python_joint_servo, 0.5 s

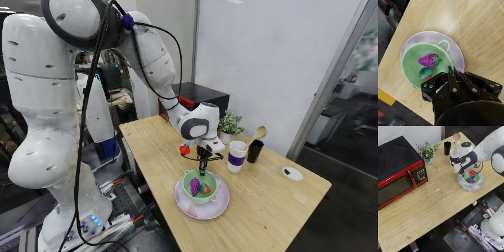R joints -14 15 -5 -138 -4 150 39, 445 -169 55, -9 -3 -99, 82 56 -10, 6. Camera 67 -484 606, 58 64 -51, 74 -68 0
arm.servo_j([-0.244, 0.269, -0.090, -2.410, -0.068, 2.618, 0.675])
arm.gripper.move(0.006)

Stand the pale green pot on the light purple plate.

arm.servo_j([-0.237, 0.313, -0.102, -2.400, -0.093, 2.666, 0.687])
arm.gripper.move(0.028)
